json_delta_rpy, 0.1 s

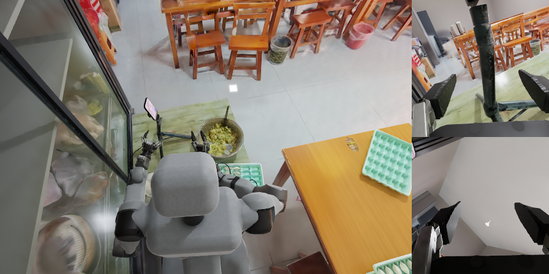R 475 -9 405, 65 23 72, -39 -71 58, 71. L 600 260 235, 97 -23 -6, -24 -95 -21, 80. Camera -154 -50 1380, 52 -1 -85, -5 -100 -3

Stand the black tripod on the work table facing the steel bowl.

{"right": {"grip": 0.72}, "left": {"position": {"x": 1.4, "y": 0.0, "z": 0.8}, "rotation": {"roll": -0.1, "pitch": 0.0, "yaw": -0.1}}}
